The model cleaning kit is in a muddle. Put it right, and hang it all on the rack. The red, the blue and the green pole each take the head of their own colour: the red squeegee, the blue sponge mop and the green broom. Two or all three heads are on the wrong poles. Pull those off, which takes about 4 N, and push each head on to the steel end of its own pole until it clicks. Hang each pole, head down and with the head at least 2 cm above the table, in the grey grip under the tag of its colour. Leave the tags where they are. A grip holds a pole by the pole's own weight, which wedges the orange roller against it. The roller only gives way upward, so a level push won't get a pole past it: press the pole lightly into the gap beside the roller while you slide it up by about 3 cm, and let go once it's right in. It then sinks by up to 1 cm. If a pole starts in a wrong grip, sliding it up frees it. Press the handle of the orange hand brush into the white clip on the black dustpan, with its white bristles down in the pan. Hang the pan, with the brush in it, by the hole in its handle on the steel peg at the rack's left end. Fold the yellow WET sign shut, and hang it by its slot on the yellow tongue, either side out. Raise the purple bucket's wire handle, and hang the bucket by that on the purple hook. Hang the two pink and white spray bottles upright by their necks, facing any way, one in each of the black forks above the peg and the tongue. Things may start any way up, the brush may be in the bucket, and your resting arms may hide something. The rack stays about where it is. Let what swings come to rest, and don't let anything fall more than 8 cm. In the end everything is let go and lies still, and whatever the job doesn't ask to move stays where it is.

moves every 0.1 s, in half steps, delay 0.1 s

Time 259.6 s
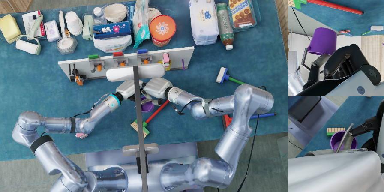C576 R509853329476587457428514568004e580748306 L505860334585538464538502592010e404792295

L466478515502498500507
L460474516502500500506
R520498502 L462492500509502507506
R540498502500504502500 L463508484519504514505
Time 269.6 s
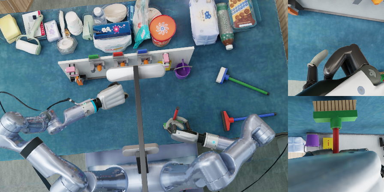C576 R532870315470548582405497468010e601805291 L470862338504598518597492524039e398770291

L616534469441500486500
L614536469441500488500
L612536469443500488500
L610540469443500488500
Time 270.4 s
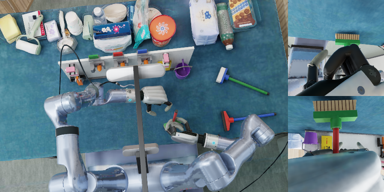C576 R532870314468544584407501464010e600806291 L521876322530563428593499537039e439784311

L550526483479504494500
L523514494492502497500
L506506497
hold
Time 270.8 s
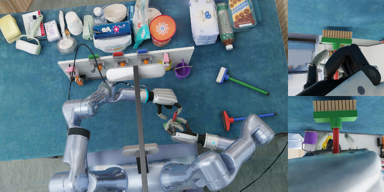C576 R532870314468544584407501464010e600806291 L529880319532550419593500537039e449796310

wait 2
L503508492496502498500
L508514485492504495500
L511522475494504497494
L513522469496504498494
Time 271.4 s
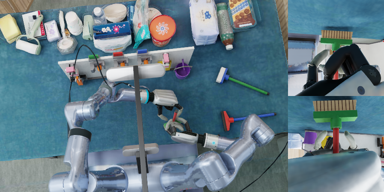C576 R532870314468544584407501464010e600806291 L531881317531547417594500535039e451799308

L509516475496502498492
L506510482498500500494
L503504492500500500468
L502500498500500500470
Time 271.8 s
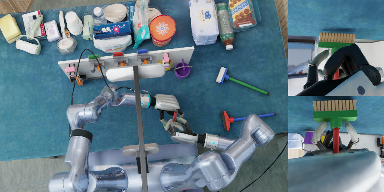C576 R532870314468544584407501464010e600806291 L532884313531545416594499534027e452802307

L500500502500500500484
L500500502500500500484
L502500502500500500484
R500492500 L502506502
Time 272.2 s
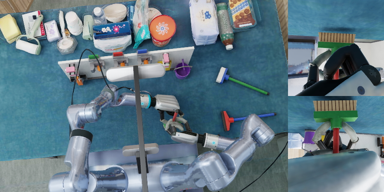C576 R532870314468544584407501464010e600805291 L532884313530545416594499534021e452802307

R500482500 L500510500
R498472500 L498514500506500503490
R498470500 L498512498510500505490
R500476500 L502504500506498505490
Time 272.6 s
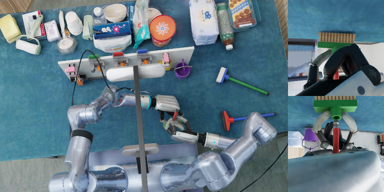C576 R532866314468544584407500464010e601802292 L532886313530548418594499533021e452803307

R500480500 L502502500
R500490500
hold
hold
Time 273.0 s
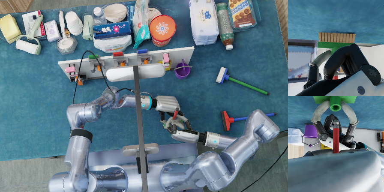C576 R532862315468544584407500464010e602798293 L533886313530550419594500534021e452801308

hold
R508504505488504501495 L498500502500500500515
R517508512478508502495 L498500502500500500515
R533512529458516500495 L500500502500500500510
R546516539440522500495 L500500500
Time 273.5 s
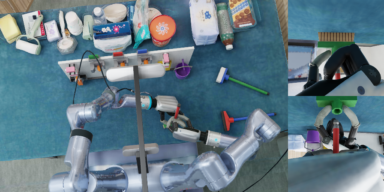C576 R534864316471556578405495469010e602795294 L532887313530550419594500534023e452801308

R554518548436524498495 L495494510500500500507
R554520546434524497495 L492488517500500500507
R556520548434524497495 L489480533502500500505
R555520550436524498495 L488476539
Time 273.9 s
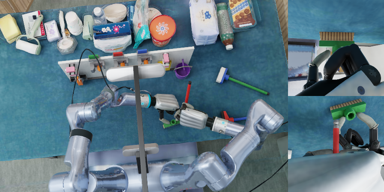C576 R543868323481585549402484488010e601785299 L532886314530550418594500535028e451801308

R552528547438524498495 L491484527
R548538543436524498495 L497494510
R541562534438526496495
R533582527440528496495
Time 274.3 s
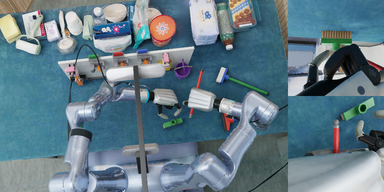C576 R555875332485599497403486520010e594780306 L530883319530550419594500535028e451800308

R525586515448524497495
R519580514460518496495
R510564505476512498495
R504550500492504497495
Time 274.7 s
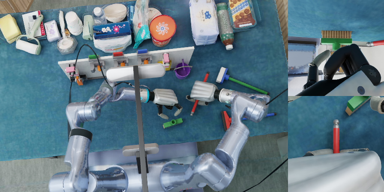C576 R559891336484592465408498539010e589792307 L530883319530550419594500534028e451799308

R500530498
R500518498
R500510498
R500506498
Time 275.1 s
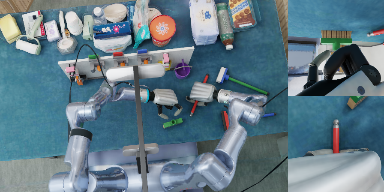C576 R560897336484592463408500539010e589798306 L530882319530550419594500534028e452799308

R500504500500500500516
R500502498500500500516
R500502498500500500509
hold
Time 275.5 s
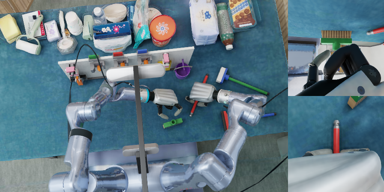C576 R560897336485592463408500539015e589799306 L530882319530550419594500534029e452799308

hold
hold
R504488504500502500508
R505476509500500500508
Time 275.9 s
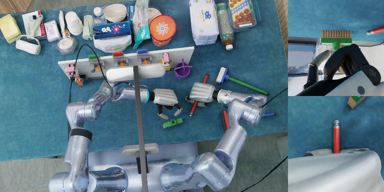C576 R560897336484592463408500539015e589799306 L530882319530550419594500534029e452799308

R506464517500500500506
R504458519500500500505
R519472516502510502505
R531488513502522504505
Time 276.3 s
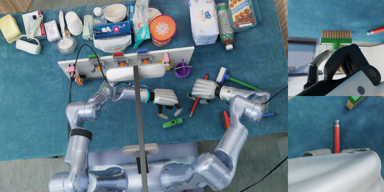C576 R562891339484592463409500541019e590793307 L530882319530550419594500534029e452799308

R563494516499546506506
R586490527499564506505
R602488528499574506506
R600488528501576506506
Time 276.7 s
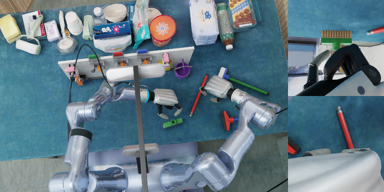C576 R573890342471591470424498565022e596791302 L530882319530550419594500534029e452799308

R600490530499576506507
R597490532499576506506
R589494539498576502505
R576500542496576500500
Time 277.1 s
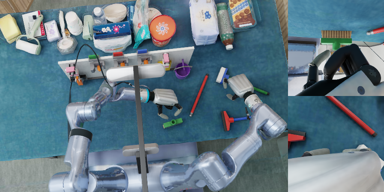C576 R596888349456589493477496597026e603786296 L530882319530550419594500534029e452799308

R564502547494574497505
R557502550494574497500
R538500540496554500500
R521500526498536502500
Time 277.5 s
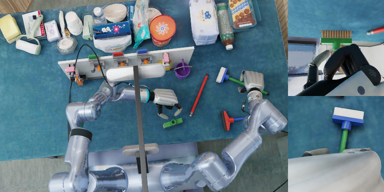C576 R610889357461591512527499596027e602782298 L530882319530550419594500534029e452799308

R507502511498518500500
R495500506
R494500503
R496498504
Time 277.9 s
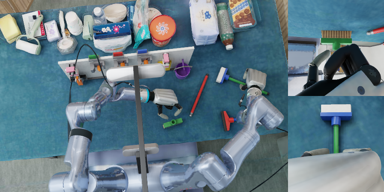C576 R612889359462591515539500592027e600781301 L530882319530550419594500534029e452799308

R496498502
R498498502
R500498504
hold
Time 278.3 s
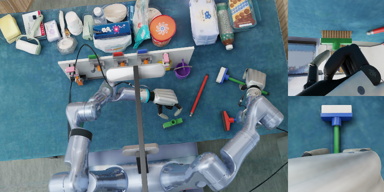C576 R612889359462591515539501592027e599781301 L530882319530550419594500534029e452799308

hold
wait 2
R496508502
R492518503
R488530503500498500495
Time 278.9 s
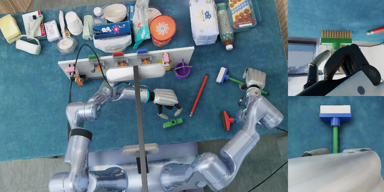C576 R612890360462591516539500592027e599782301 L530882319530550419594500534029e452799308

R485536505502500500495
R490530501500500500492
R492520499498500502494
R500508500500500500480
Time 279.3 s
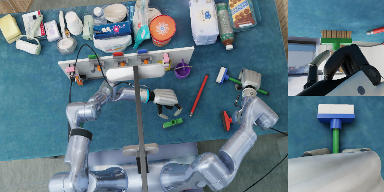C576 R609895361462591516538500593024e598788302 L530882319530550419594500534029e452799308

R498504496500502500482
R500502496500502500494
R500502498500500500494
R500502498500500500494
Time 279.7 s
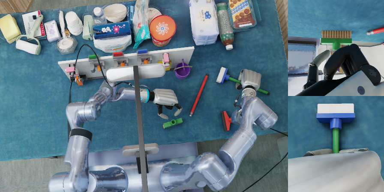C576 R609896361462591516538500592011e598788302 L530882319530550419594500534029e451800308

R500492498 L497500508496490498500
R500482498 L492502517493478493500
R483456492506486499494 L484504535485456488506
R465436484512474497494 L480504544479438486506
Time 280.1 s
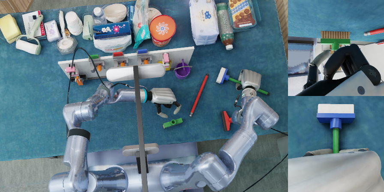C576 R608893360462591515536500593011e599786301 L529883322541547422589498545030e447801308

R443430466521456494494 L475502546476432483507
R422430454529440493494 L478500542474434481506
R409430447531434493494 L485498531479450486505
R409428447531432493494 L494498518485468488500
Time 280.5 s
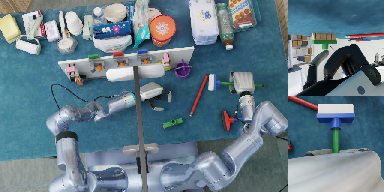C576 R594879353460590516501483598011e604782296 L523884333576532443560498580035e431807304

R409430449533434493494 L502498504493486493500
R410434451533434491494
R416456457538444482494 L502498496
R423478466545452472494 L502500498
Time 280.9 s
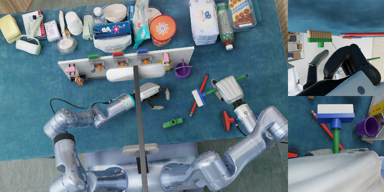C576 R576867344457589517460464584011e607782292 L523883334582527450552500585035e428810301

R427500471547462471494
R432508477552468467494
R430514477551468469494
R430512479552468467494
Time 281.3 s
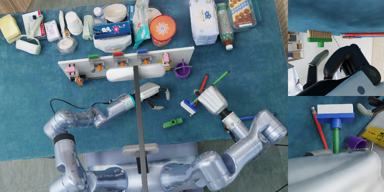C576 R562865339473588539427455552011e605792291 L523883334582527450552500585035e428810301

R430512479554468465494
R430512481554468467494
R430514481552468467494
R430514481552466465494
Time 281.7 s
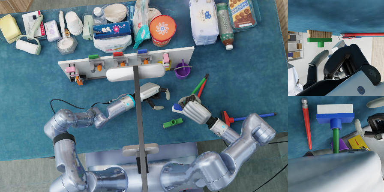C576 R546868335483569571406467510011e600805292 L523883334582526450552500585035e428810301

R432514479550468465494
R436516480550468467494
R451514483535476475494
R467510489522484482494
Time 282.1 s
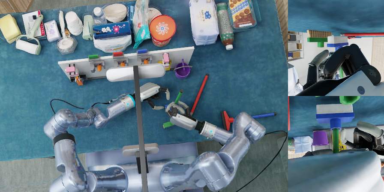C576 R534871331480544588402493481011e594810294 L523883334582526450552500585035e428810301

R484504494511492493494
R494502495
hold
hold
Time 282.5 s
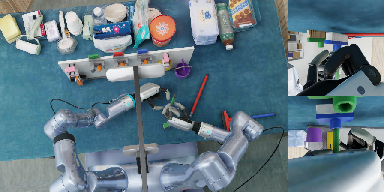C576 R531872330478538590403500476011e593811295 L523883334582526450552500585036e428810301

hold
L508504497502504496500
L519506494507508493500
L527510489509508495496
L532510485507504495500
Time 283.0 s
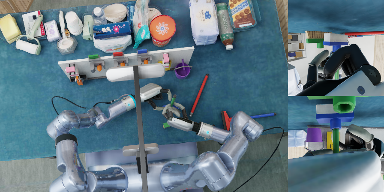C576 R531872330478538590403500476011e593811295 L525884333582525448554497584036e430812301

L525508486502502496495
L517504490500502500495
L506500497502502500468
L502498498500500500470
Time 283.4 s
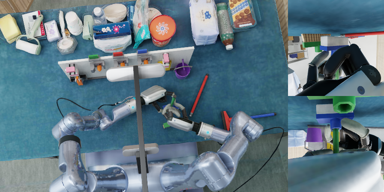C576 R531872330478538590403500476011e593811295 L530886331581524447556494583027e434816299

L500500500500500500485
L500498500500500500485
L500498502502500500485
R500490502 L500504502
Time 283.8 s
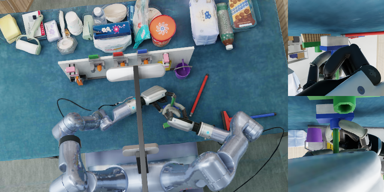C576 R531872330478538590403500476011e593811295 L530886330581525447556494583021e434816299

R498480500 L500510502
R498472500 L500514502495500506490
R498472500 L500512500493500509490
R500474502 L500506502495500508490
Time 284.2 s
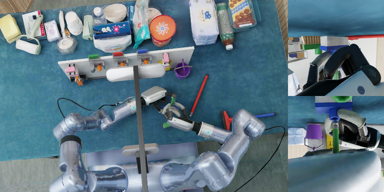C576 R530867330478538590403499476011e594807297 L530888330581525447556497583021e435816299

R500478500 L500504504
R500488502
R500498502
hold
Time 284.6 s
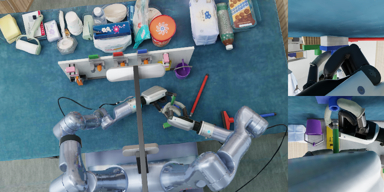C576 R530864330477538590403499476011e595804298 L530888331580526446555500583021e435815300

hold
R504498476500486498494 L502500498498502500515
R509494453498472500494 L500500498498500500515
R513496427498458500494 L498502500502500502510
R515498413500448500494
